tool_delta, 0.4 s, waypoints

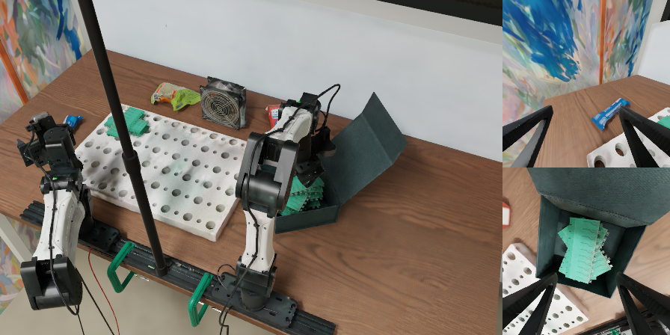R 137 905 790, 11 98 14, 49 7 -87, 81. L -573 848 871, -70 7 71, 71 7 70, 91. Camera 1050, 1 75 67, 100 -1 0

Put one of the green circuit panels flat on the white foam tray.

R512488516492495511499 L505499499500501500500
